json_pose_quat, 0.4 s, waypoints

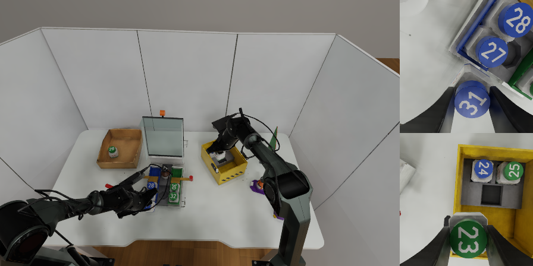R 433 -139 197, 26 17 -95, 53 -85 -1, 33. L 231 160 94, 31 -14 -94, 50 -82 28, 32. Camera -103 -45 923, 65 -1 -76, 1 -100 2
{"right": {"position": [0.433, -0.139, 0.197], "rotation": [0.048, -0.949, -0.272, -0.152], "gripper": 0.033}, "left": {"position": [0.231, 0.160, 0.094], "rotation": [0.112, 0.945, 0.279, 0.130], "gripper": 0.032}}

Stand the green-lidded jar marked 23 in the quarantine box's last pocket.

{"right": {"position": [0.487, -0.165, 0.168], "rotation": [0.039, -0.960, -0.231, -0.153], "gripper": 0.000}, "left": {"position": [0.231, 0.161, 0.094], "gripper": 0.000}}
